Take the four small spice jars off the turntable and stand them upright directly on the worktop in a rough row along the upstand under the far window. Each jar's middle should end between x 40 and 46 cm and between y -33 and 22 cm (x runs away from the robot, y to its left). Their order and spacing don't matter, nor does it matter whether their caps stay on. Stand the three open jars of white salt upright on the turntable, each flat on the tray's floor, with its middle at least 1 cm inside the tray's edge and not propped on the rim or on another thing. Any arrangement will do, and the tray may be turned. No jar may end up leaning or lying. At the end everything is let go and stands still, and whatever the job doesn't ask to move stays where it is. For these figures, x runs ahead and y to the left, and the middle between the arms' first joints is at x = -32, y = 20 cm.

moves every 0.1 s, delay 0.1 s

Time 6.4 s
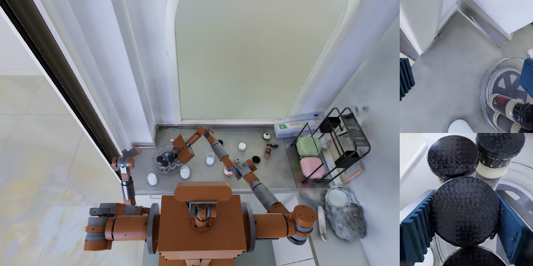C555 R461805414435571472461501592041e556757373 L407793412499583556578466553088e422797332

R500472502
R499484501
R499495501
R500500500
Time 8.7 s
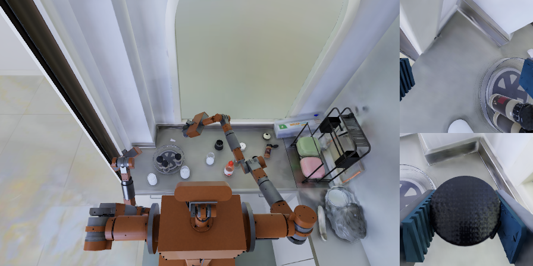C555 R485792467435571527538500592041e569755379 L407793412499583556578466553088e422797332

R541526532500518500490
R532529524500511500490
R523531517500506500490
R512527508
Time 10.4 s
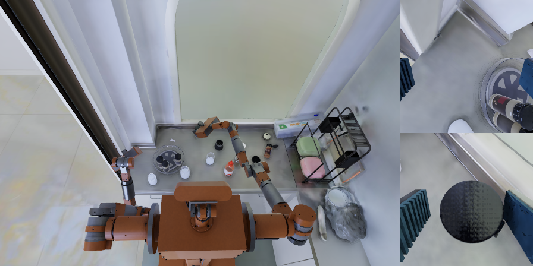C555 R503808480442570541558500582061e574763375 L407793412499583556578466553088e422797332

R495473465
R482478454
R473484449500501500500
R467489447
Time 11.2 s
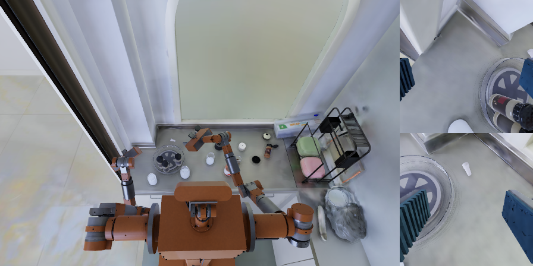C555 R486795443444571542560500580061e566781355 L407793412499583556578466553088e422797332

R462494447
R461495448
R461496448500501501500
R462499452
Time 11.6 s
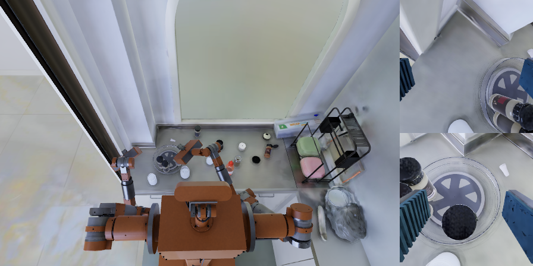C555 R471793421444571543561500579061e557785343 L407793412499583556578466553088e422797332

R463502456
R472507471
R479509483
R490507493e501500501
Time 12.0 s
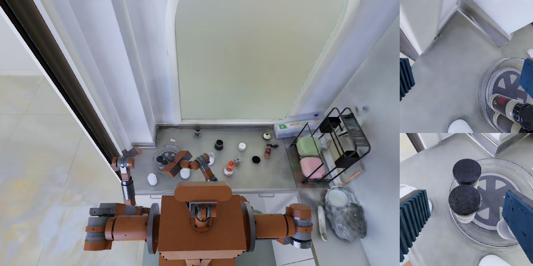C555 R458794405444570543561500579061e549786333 L407793412499583556578466553088e422797332

R497502498e504500506
hold
hold
hold
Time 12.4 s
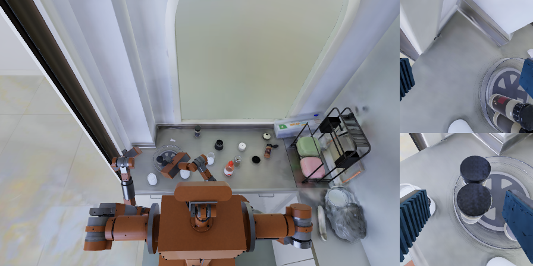C555 R456796404444571543560500580061e550786333 L407793412499583556578466553088e422797332

hold
R500506503
R501513506
R498520509
R495523511
R494520508e506500508
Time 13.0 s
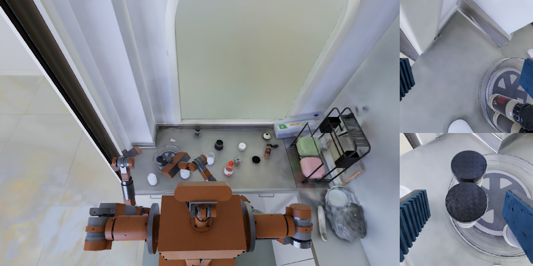C555 R455802408444570543561500579061e551787334 L407793412499583556578466553088e422797332

R494516505e505499508
R495511505
R496509503
R498504502500500500460
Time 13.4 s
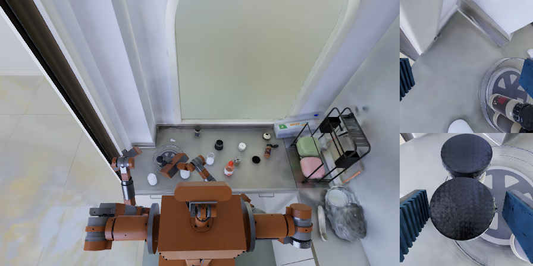C555 R453808410444571543561500579061e552787335 L407793412499583556578466553088e422797332

R500501500500500500460
R500500500500500500460
R500500500500500500460
R500500500500500500460
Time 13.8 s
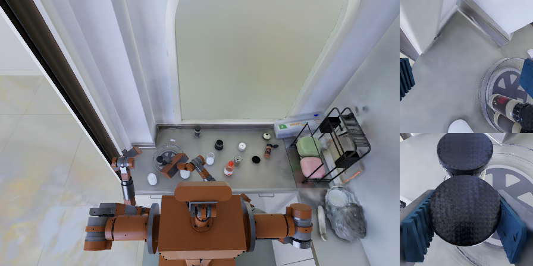C555 R453809410444571543561500579041e552786335 L407793412499583556578466553088e422797332

R500500500500500500460
R501489499
R503479497
R503473497
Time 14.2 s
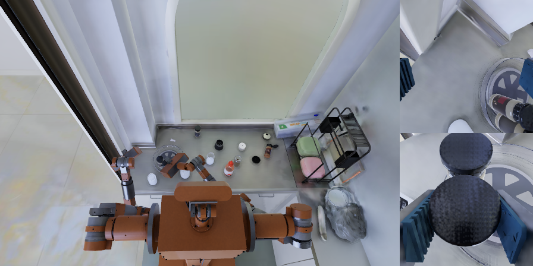C555 R453805409444571543561500579041e552786337 L407793412499583556578466553088e422797332

R503471498e500493514
R501482499e502495512
R500493501
hold
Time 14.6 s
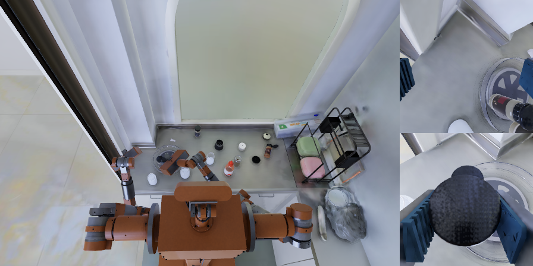C555 R454797409444571543561500579041e552784340 L407793412499583556578466553088e422797332

hold
hold
R501488501
R501476501
R507460506500502500490
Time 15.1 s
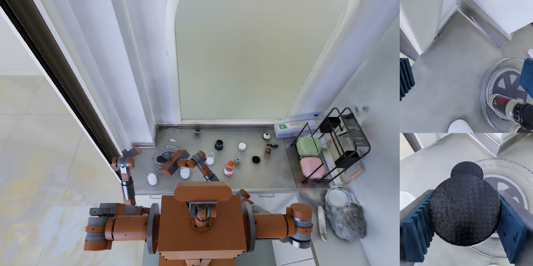C555 R455793409444571543561500579041e551782342 L407793412499583556578466553088e422797332

R514450511501504500490
R528454521501506501490
R540464528500506501490e517488530
R549482534501507500490e528495528
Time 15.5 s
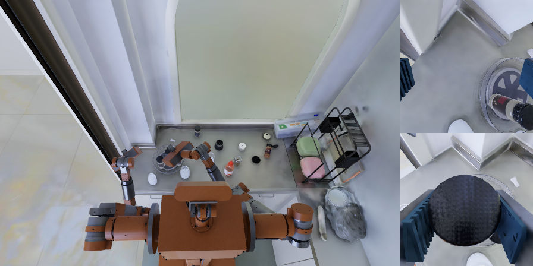C555 R463777414447571546566501575041e551777348 L407793412499583556578466553088e422797332

R553494537501507500490
R553504539500507500490
R551506540500507500490
R548506542500507499490
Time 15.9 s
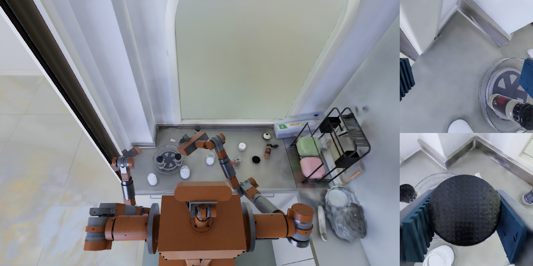C555 R484775430452571551573500568041e562777357 L407793412499583556578466553088e422797332

R546506545500506499490
R543506548500506500490
R541506551500507500490
R537506552500507500490
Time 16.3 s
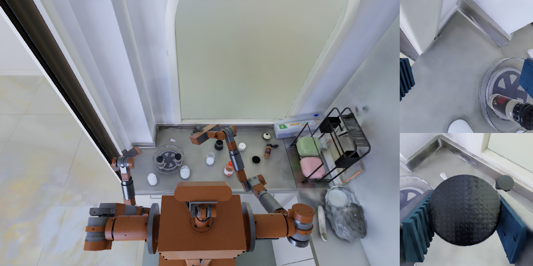C555 R504778453458571556580500560041e573775365 L407793412499583556578466553088e422797332

R534506554500507500490
R531514552500507500490e505487513
R529522550500506500490e503489510
R523538540500506500490
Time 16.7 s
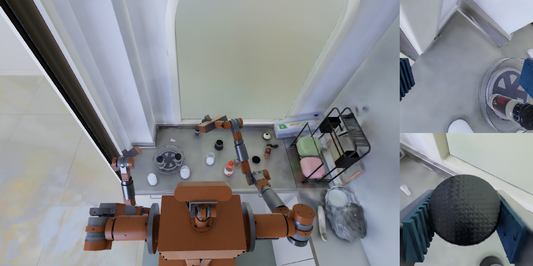C555 R517785476463571560585500552041e577771370 L407793412499583556578466553088e422797332

R519547532500506500490
R512550518499504500490
R506546509
R503536503
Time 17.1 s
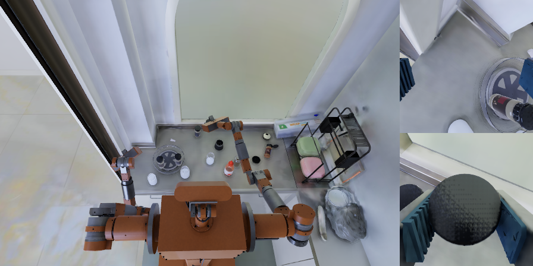C555 R522804486467571563588500547041e578771370 L407793412499583556578466553088e422797332

R501526500
R500518500
R500512499
R500506499500500500521
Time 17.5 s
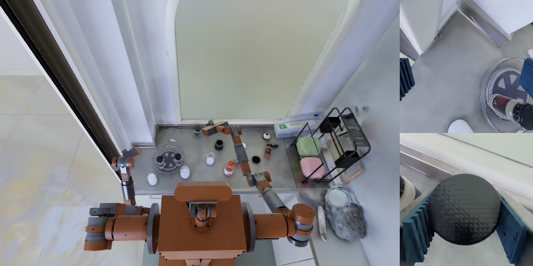C555 R522812485467571562588500547041e578773369 L407793412499583556578466553088e422797332

R500503500500500500521
R500501500500500500518
R500500500500500500506e495500498
Re495500498
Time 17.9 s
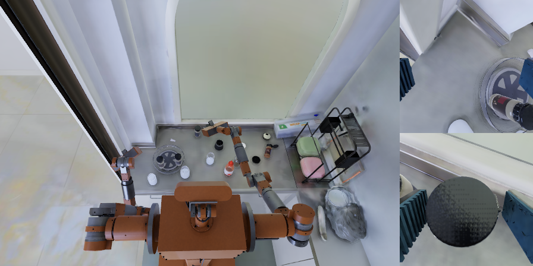C555 R522813486467571562588500547061e578773368 L407793412499583556578466553088e422797332

hold
hold
hold
hold
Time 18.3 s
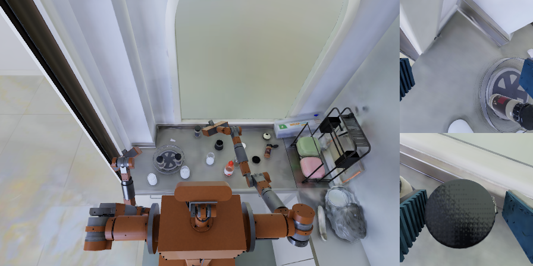C555 R522812486467571562588500547061e577773368 L407793412499583556578466553088e422797332

R502492495
R505484491
R492480480
R478481469
R464484461500495500500
